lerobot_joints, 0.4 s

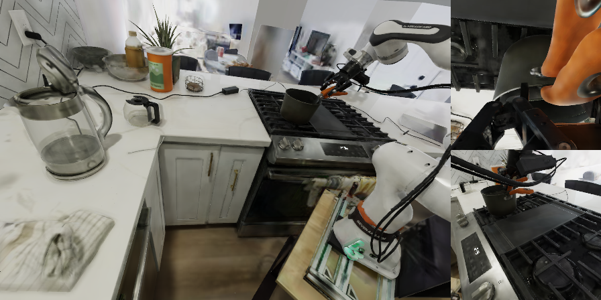R joints 62 -38 -104 -91 -2 98 -100, 441 410 192, -45 33 -83, -57 -82 -2, 58. Camera -642 217 467, 64 45 -62, 66 -74 15
{"j1.pos": 62.1, "j2.pos": -37.9, "j3.pos": -103.5, "j4.pos": -91.0, "j5.pos": -2.2, "j6.pos": 97.6, "j7.pos": -99.8, "grip.pos": 65}

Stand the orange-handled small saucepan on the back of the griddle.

{"j1.pos": 59.7, "j2.pos": -38.0, "j3.pos": -102.0, "j4.pos": -93.6, "j5.pos": -1.1, "j6.pos": 99.6, "j7.pos": -101.1, "grip.pos": 65}
